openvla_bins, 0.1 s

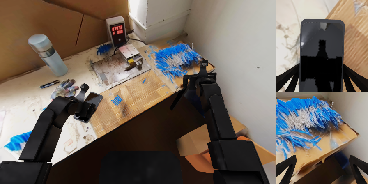R 299 -83 640, 10 -47 88, 99 -6 -14, 99. L -258 79 627, 12 17 98, 93 31 -17, 80. Base. Camera 600, 0 -50 -87

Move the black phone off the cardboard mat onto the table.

128 128 128 128 128 128 254 129 123 121 129 128 128 184 128 128 128
